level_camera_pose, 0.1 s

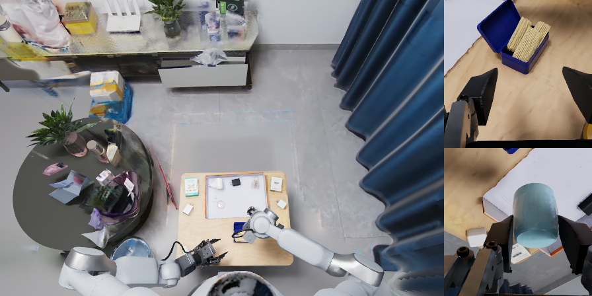R 123 1395 342, -1 92 40, -78 -25 58, 40. L -25 1446 202, 73 53 43, 50 0 -87, 63. Camera 1535, -2 90 43, 100 2 0
R531849336499592540422475558040 L494862301573553543550500413063

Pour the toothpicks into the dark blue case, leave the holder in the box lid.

R531852343508591541419482555000 L494861301573553543550500413064
